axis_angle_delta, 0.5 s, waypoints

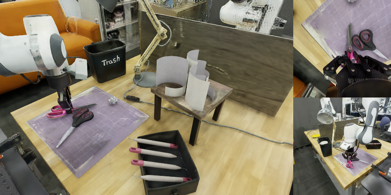R 401 205 22, -1 -1 -100, -56 -83 2, 30. Camera 190 -381 486, 61 51 -61, 64 -77 -1

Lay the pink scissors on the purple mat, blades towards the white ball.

position: 0.2 0.3 -0.4; rotation: 0.90 -0.32 -0.31 0.8; gripper: 0.0
